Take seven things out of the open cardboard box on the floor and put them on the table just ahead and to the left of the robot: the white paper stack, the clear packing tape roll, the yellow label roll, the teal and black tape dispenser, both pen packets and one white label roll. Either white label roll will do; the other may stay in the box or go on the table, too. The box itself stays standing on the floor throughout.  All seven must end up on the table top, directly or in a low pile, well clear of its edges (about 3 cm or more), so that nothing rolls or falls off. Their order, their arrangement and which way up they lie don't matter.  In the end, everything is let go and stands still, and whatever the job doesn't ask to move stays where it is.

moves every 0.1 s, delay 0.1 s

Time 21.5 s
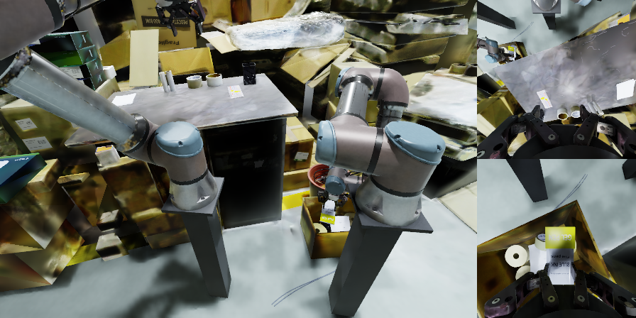C535 R600725444500600500407500538050 L454520473507589545401500516088

R502493500
R501496501
R501498501
hold
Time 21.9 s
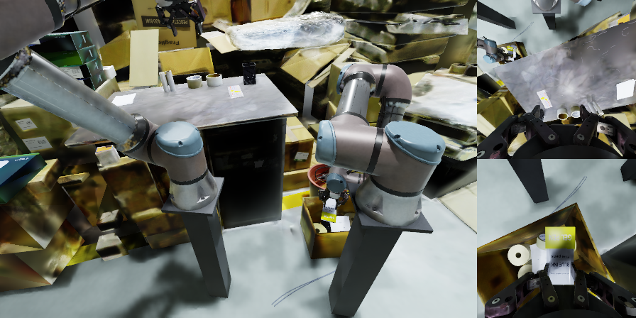C535 R601723444500600500407500538050 L454520473507589545401500516088

hold
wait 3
R499490500
R499480501
R498455503500499500490
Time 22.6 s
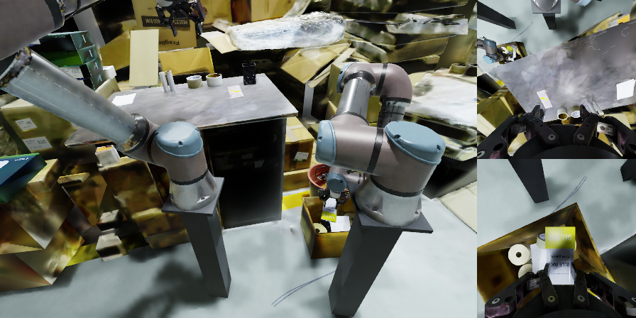C535 R601722444500600500407500538050 L454520473507589545401500516088

R497434505500498500490
R496412507500497500490
R495397508500496500490
R494387508500495500490
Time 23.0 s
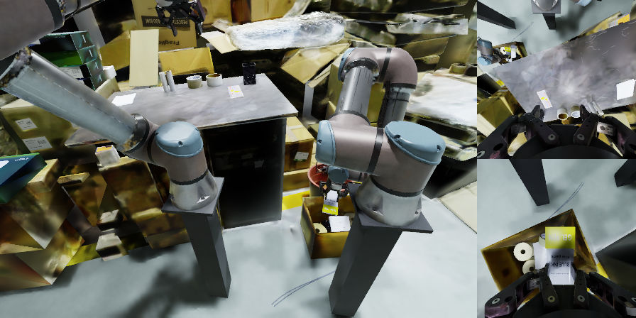C535 R601708446500600500407500537050 L454520473507589545401500516088

R494382507500495500490
R494380506500494500490
R494378505500494500490
R495378504500494500490
